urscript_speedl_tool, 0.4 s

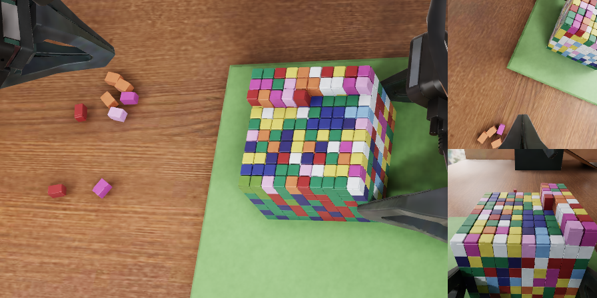R -151 670 336, -98 14 17, 17 0 99, 81. L -331 604 411, 59 81 4, 22 -11 -97, 0. Camera 698, -33 83 44, 93 37 0

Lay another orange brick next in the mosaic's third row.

speedl(in_tool([0.000, 0.000, 0.000, 0.00, 0.00, 0.00]), a=5) # right
rq_move(44) # right
speedl(in_tool([-0.063, -0.035, 0.015, -0.31, -0.29, 0.53]), a=5) # left
rq_move(255) # left
